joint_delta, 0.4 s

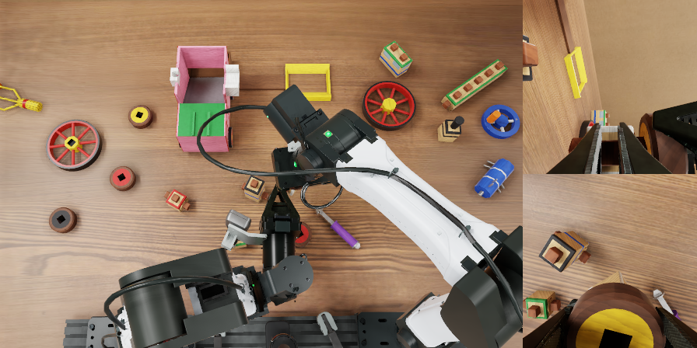R joints 38 94 77 -60 -1 28, 274 -37 154, 17 14 -98, 18 -98 -11, 51. L joints -73 111 26 71 -70 -98, 249 -8 120, 100 -3 -8, 8 -9 99, 13. Camera 20 23 905, 32 0 -95, -2 -100 -1

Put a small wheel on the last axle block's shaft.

R502509489503498502459 L500491504501498497487
